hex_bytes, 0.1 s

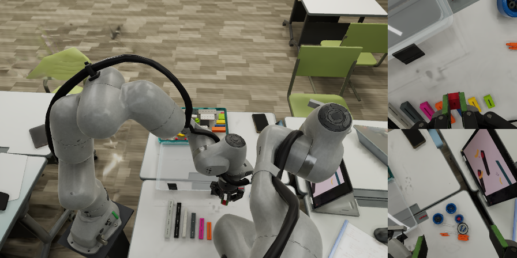R 355 714 566, 16 88 45, 92 2 -38, 87. L 124 1020 538, -3 99 -10, 93 -1 -38, 16. Camera 1109, 0 74 68, 100 0 0

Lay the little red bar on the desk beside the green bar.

8008008008008008000037198FF8377F27D971CFFA
